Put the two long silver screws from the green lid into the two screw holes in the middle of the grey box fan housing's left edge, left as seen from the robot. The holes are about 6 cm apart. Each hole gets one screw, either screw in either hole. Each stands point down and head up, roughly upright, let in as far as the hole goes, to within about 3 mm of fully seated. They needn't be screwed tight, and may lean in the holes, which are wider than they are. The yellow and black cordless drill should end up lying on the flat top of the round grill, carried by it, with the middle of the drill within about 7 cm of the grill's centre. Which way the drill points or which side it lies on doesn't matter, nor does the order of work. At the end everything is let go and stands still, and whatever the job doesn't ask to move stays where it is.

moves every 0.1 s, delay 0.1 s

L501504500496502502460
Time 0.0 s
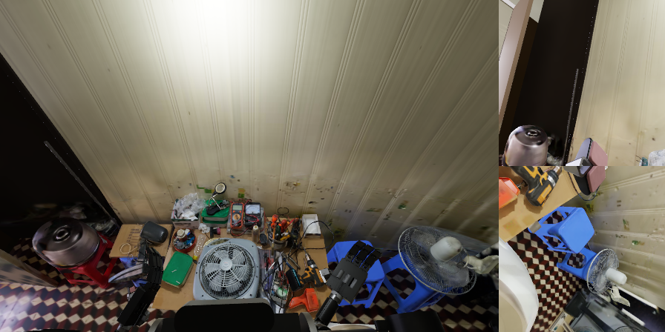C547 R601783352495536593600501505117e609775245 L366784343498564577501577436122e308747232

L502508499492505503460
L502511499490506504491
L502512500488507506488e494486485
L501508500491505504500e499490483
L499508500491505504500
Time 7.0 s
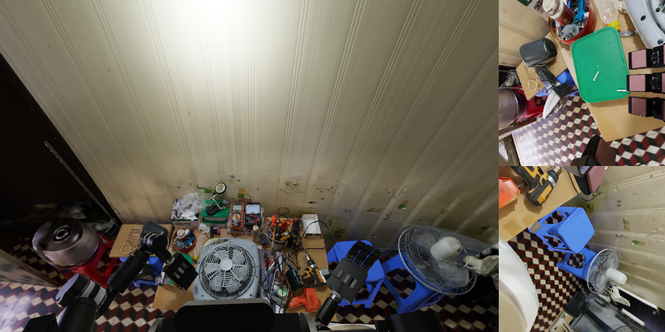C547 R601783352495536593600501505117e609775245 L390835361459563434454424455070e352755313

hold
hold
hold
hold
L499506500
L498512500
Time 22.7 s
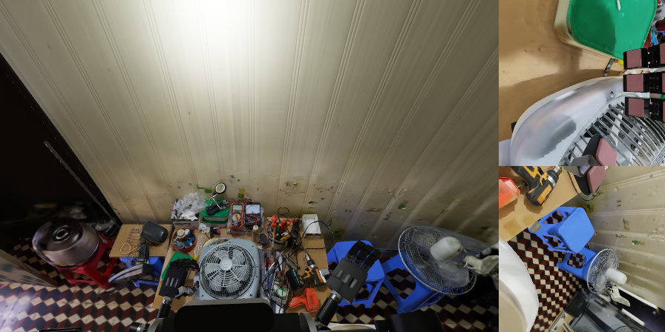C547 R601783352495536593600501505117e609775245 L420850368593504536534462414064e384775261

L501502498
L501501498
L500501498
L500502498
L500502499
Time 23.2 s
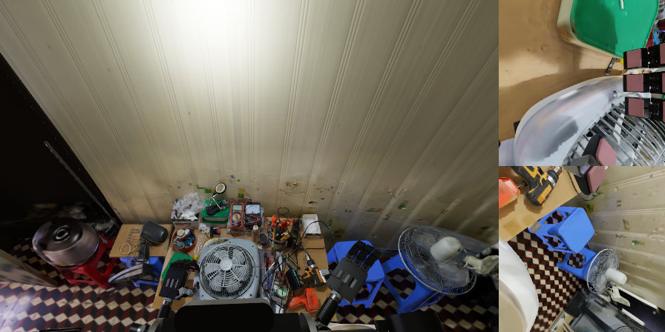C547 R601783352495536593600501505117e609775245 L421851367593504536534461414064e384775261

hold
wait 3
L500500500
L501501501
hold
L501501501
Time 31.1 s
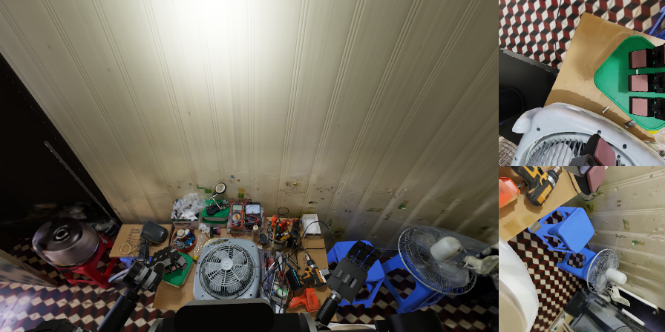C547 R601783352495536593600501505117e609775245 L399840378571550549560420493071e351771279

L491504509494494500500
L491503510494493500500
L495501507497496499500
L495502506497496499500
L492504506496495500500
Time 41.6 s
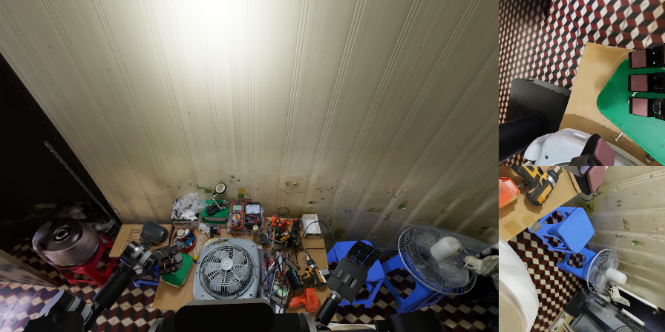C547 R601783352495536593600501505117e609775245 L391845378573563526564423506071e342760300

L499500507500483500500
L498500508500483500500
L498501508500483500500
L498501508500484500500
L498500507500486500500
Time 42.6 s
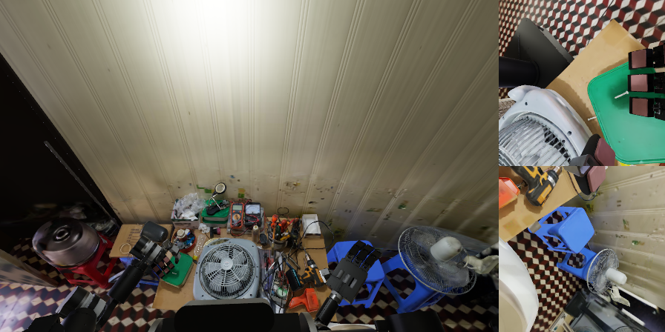C547 R601783352495536593600501505117e609775245 L388845385551563559552423537071e354761304

L498500503500494500500
L498501503500494500500
L498501503500494500500
L498501503500494500500
L498501503500494500500
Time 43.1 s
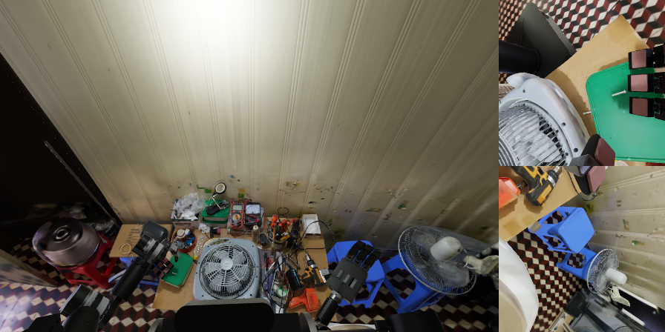C547 R601783352495536593600501505117e609775245 L387846386543563565547423543071e356761306

L499500502500495500500
L499500502500496500500
L499501502500497500500
L499501502500497500500
L498501502500497500500
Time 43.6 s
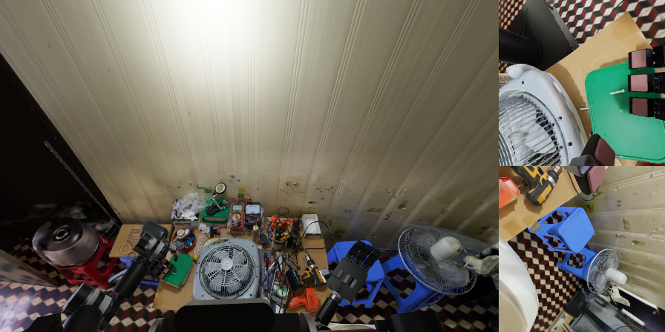C547 R601783352495536593600501505117e609775245 L386846387538563568544423547071e358761307

L498501502500497500500
L499501501500496500500
L499501501500496500500
L499502502500497500500
L499502502500497500500
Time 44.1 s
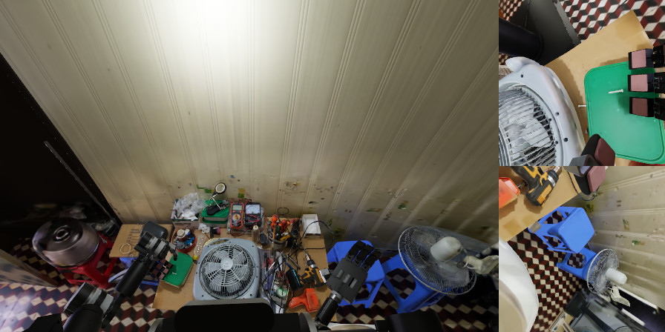C547 R601783352495536593600501505117e609775245 L385847388533563570540423550071e360761308

L499501502500497500500
hold
hold
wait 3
L501501499500497500500
L502501498500494500500
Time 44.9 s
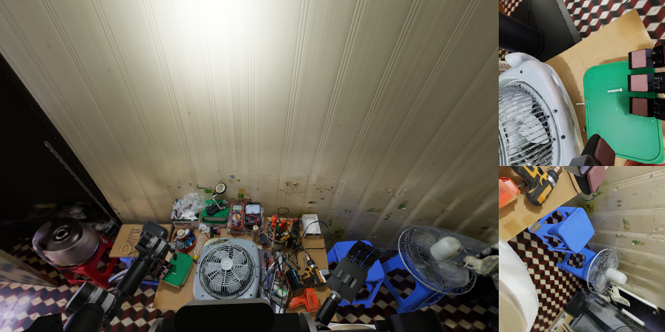C547 R601783352495536593600501505117e609775245 L385847388530563572538423551071e361760308

L503501498500495500500
L503501498500496500500
L503501498500496500500
L502501498500496500500
L502502498
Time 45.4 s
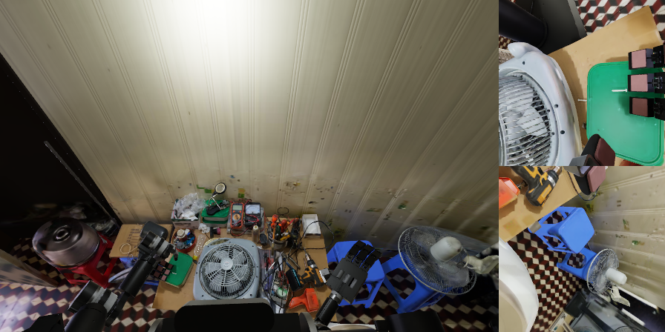C547 R601783352495536593600501505117e609775245 L386848387524563574533423554071e364760309

L502502499
L502501499500498500500
L502501499
L502502499
L501502499500498500500
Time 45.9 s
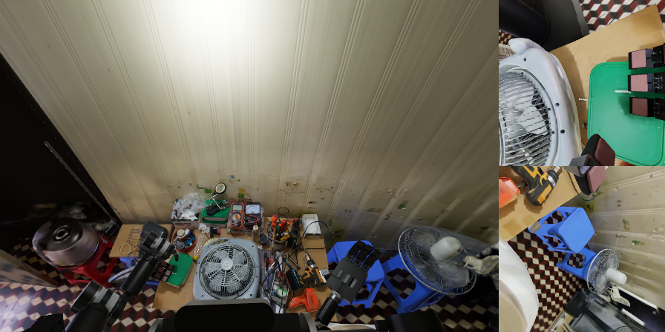C547 R601783352495536593600501505117e609775245 L388848387522563575532423555071e365761309

L502502499
L502501499
L502501499500498500500
L502502499
L501501499
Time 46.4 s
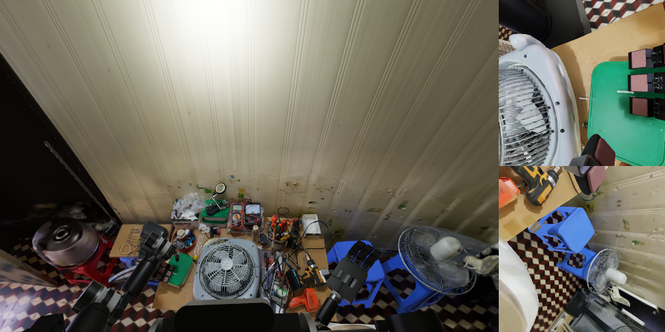C547 R601783352495536593600501505117e609775245 L388849386519563576530423556071e366761309

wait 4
L500501499
L500502498
L500503499
L500503499
L500502499
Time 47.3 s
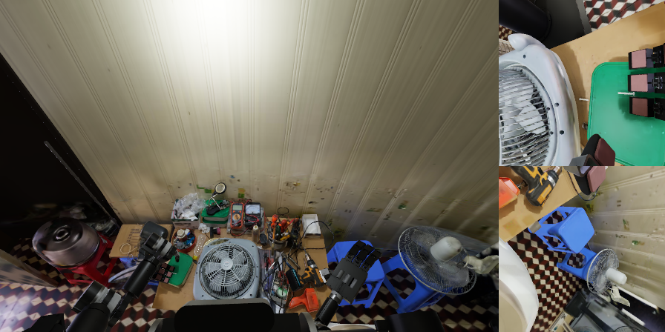C547 R601783352495536593600501505117e609775245 L388850386519563576530423556071e367761308

L500502500
L500502500
L500502500
hold
L500502500
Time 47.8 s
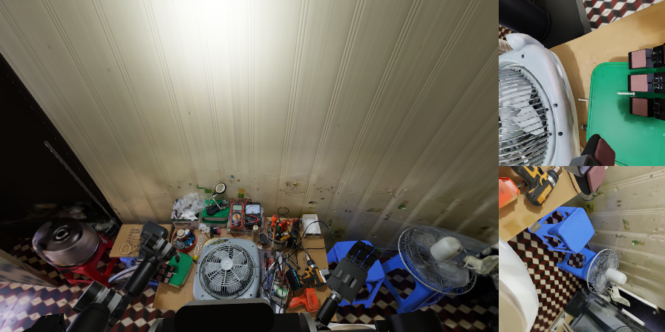C547 R601783352495536593600501505117e609775245 L388851386519563575530423556071e367761308

L500503500
L500502500
hold
L500502500
L500503500
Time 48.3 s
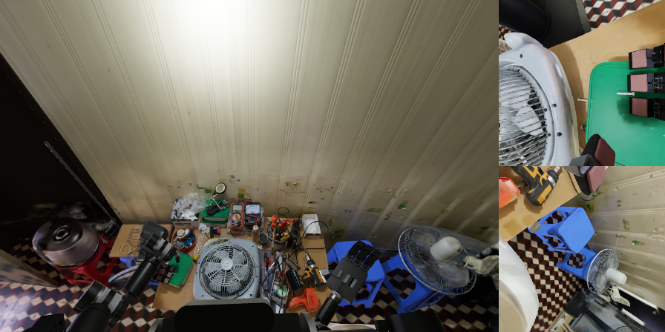C547 R601783352495536593600501505117e609775245 L388852386519563576530423556070e367761308

L500503500
hold
hold
hold
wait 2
L501500500500499500493
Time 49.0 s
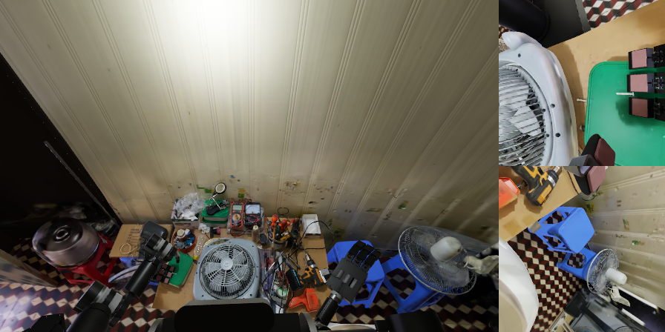C547 R601783352495536593600501505117e609775245 L388853386519563576530423556070e368761309

L501500500500499500493
hold
hold
hold
hold
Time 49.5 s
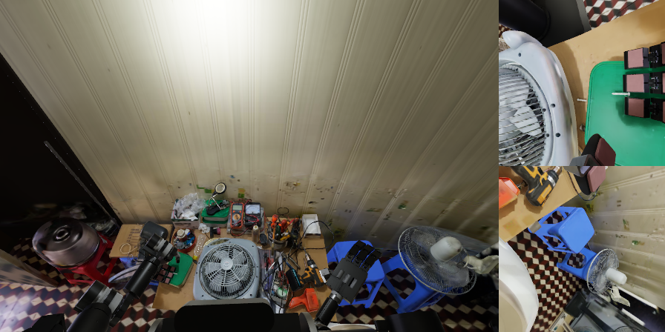C547 R601783352495536593600501505117e609775245 L389853386519563576530423556064e368761309

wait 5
L500495500
L500490500
L499494500
hold
hold
hold
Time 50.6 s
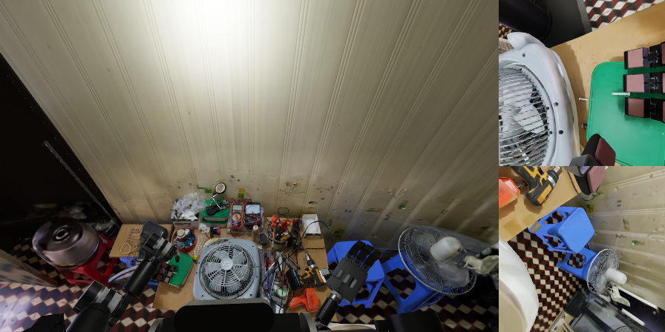C547 R601783352495536593600501505117e609775245 L388850386519563576530423556064e366761308

L502495500500505501500
L503490500501510502500
L505485499502514503500
L506483499501516504500
L507486500503516504500
L509488500506516503500
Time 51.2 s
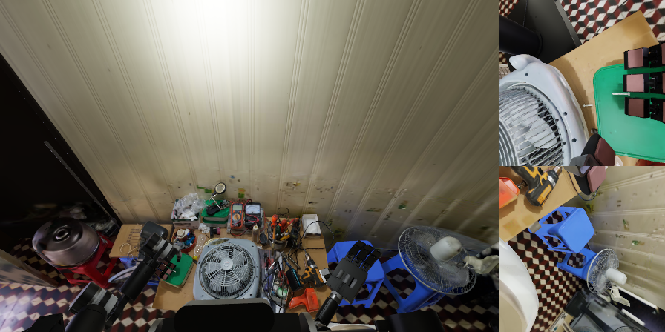C547 R601783352495536593600501505117e609775245 L392842386536561570550424541064e361762305

L508492497508515503500
L507495496509515503500
L508496495509515503500
L508497496510514503500
L508498496510515503500
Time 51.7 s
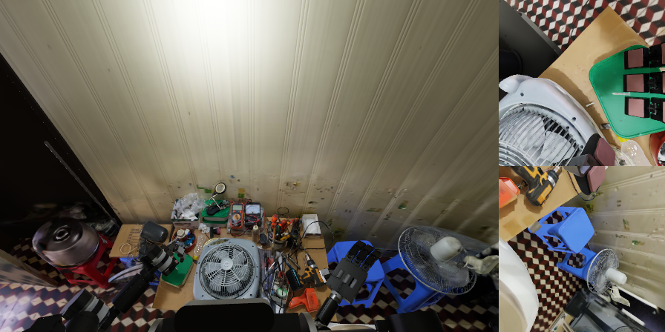C547 R601783352495536593600501505117e609775245 L397839385551553568561422514064e354765298

L507498495510515503500
L507498495510514503500
L507499495509514503500e488507477
L506500495509515503500e488507475
L506501494510515502500
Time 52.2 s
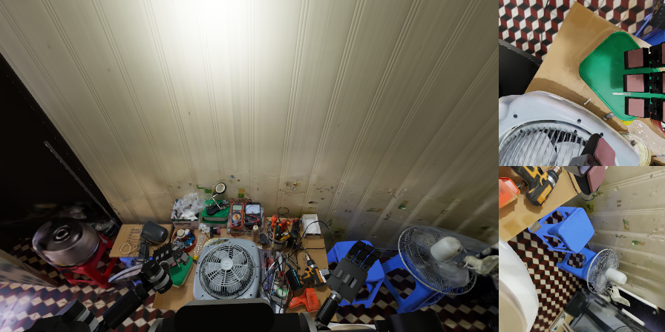C547 R601783352495536593600501505117e609775245 L401838384567544560565426482064e346767288

L506501494510514502500
L505501494509514503500
L506502495510514502500e492504476
L507502497511514501500e495506472
L509506496510512498500
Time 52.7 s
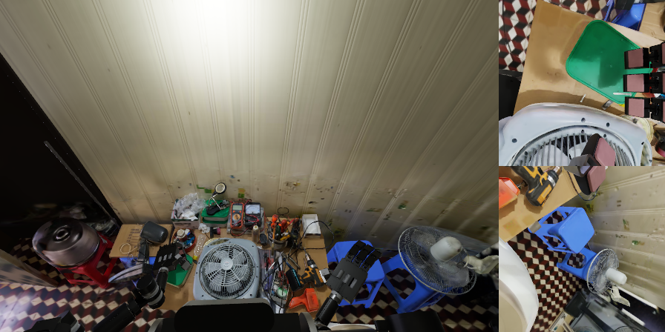C547 R601783352495536593600501505117e609775245 L406838382580535548558436450064e341769278

L510506498511512495500
L505505498507507498500
L504507498506506499500e510507483
L510505500508509496500e514508483
L507508497506507498500
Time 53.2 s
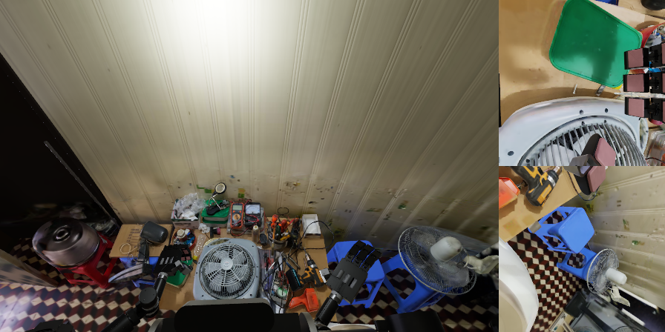C547 R601783352495536593600501505117e609775245 L411840382590521539543442431064e342771271

L506506499507506498500
L507506500508507498500
L507506500507507499500e509502505
L505504501505506499500e510503501
L504506499503504500500
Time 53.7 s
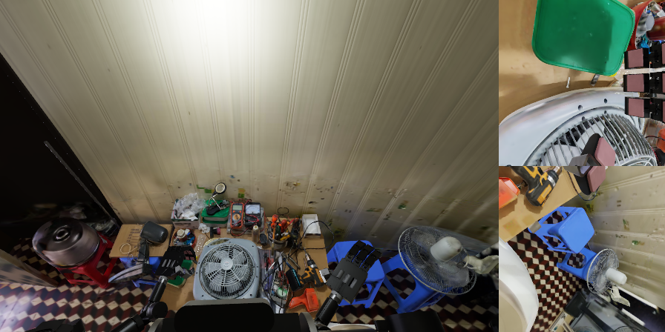C547 R601783352495536593600501505117e609775245 L414842382595513530532449421064e346772272

L504505500503503500500
L505504501503503499500
L504503501503503499500e513504499
L504503500503502499500e515505496
L503505499502502500500
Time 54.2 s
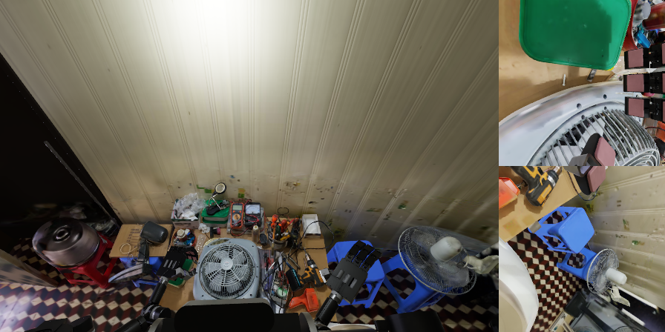C547 R601783352495536593600501505117e609775245 L416844382596509526527453416064e351773274

L503502500
L502501500e510503495
L502502500e513505492
L502504499
L502502500
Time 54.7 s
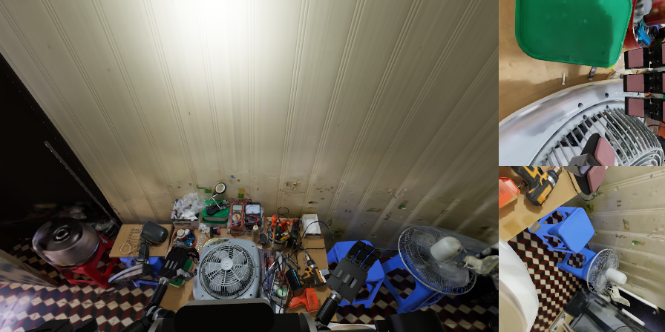C547 R601783352495536593600501505117e609775245 L418845382596509525526454415064e355775272

L502502500
L502502500e512503494
L502501500e514504492
L501503499
L502502500
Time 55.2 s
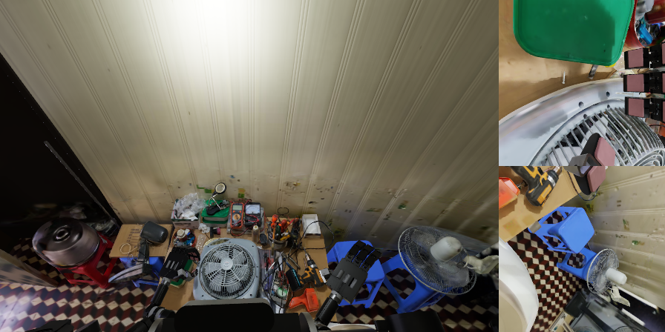C547 R601783352495536593600501505117e609775245 L419846382596509525526454415064e360776271

L502502500
L502501500e511502496
L502501500e513502495
L501503499
L501502500
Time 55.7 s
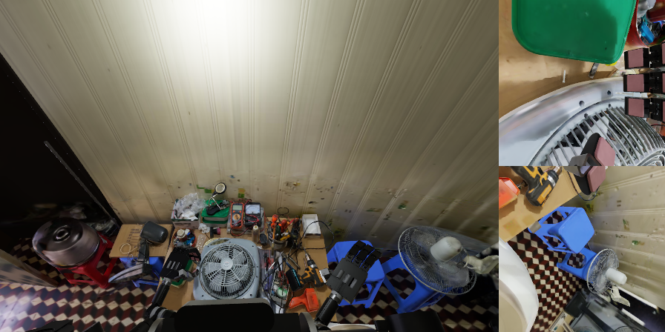C547 R601783352495536593600501505117e609775245 L420847382596510525526454415064e363776270

L501501500
hold
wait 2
L501501500
L501502500
L501502500
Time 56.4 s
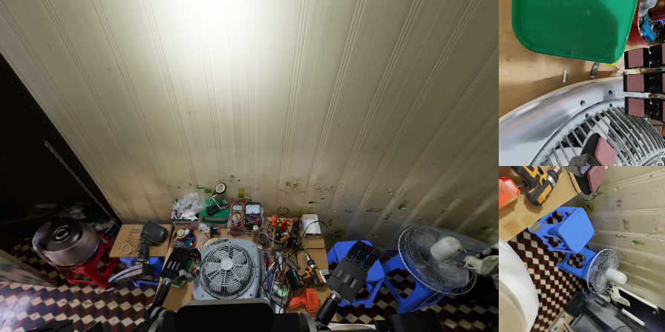C547 R601783352495536593600501505117e609775245 L420847382596510525526454415064e365776271

L501502500
L501502500e511501499
L501503500e513501499
L501503499
L501501500
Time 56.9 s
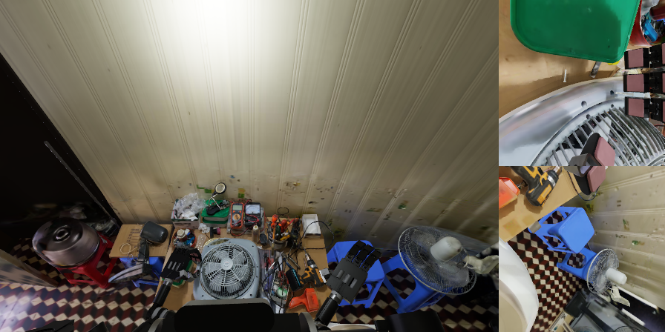C547 R601783352495536593600501505117e609775245 L420848382596509525526454415064e368777271

L501502500
L501503500
L501502500
L502502500
L502502500e511500501
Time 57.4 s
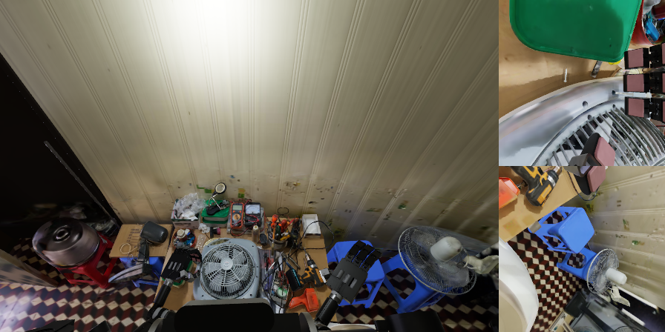C547 R601783352495536593600501505117e609775245 L421849382596510525526454415064e369777271

L501502500e511500500
L500502500
hold
hold
hold
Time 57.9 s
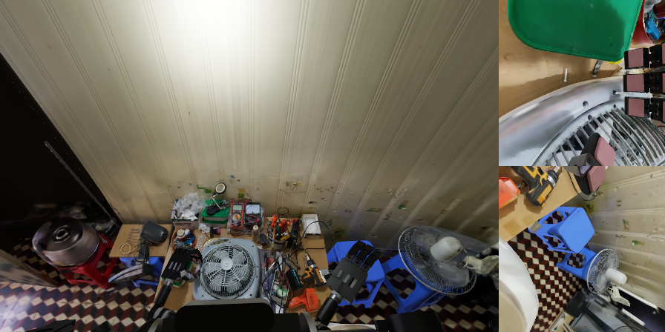C547 R601783352495536593600501505117e609775245 L421850383596510525526454415064e372777272

L501501500
L501502500
hold
L501502501
L501502501
L501502500
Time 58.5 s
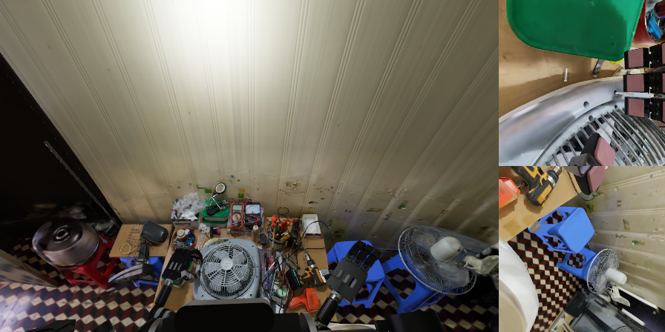C547 R601783352495536593600501505117e609775245 L422851383596510525526454415064e373776273

L501502500
L501502500e509499502
L500502500e510499502
L500503499
L500502499
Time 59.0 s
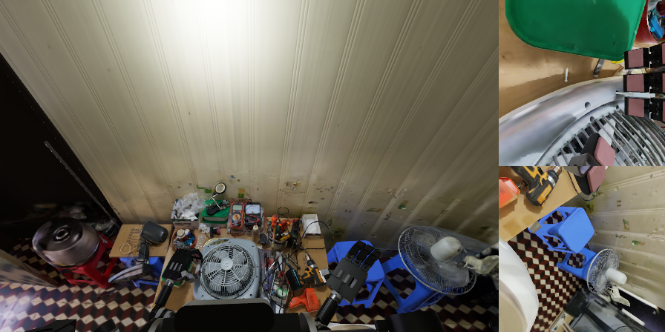C547 R601783352495536593600501505117e609775245 L422852383596510525526454415064e376776273

hold
hold
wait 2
L500499499498500501500
L500498498496501501500
L498496495495501502500
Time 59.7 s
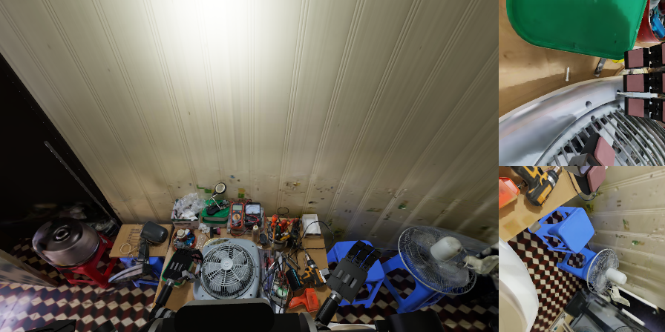C547 R601783352495536593600501505117e609775245 L422852382597511524526451417064e374777271

L498495495493501504500
L498496496494501503500
L498497497496501502500
L498498498496501502500
L498498498496501503500
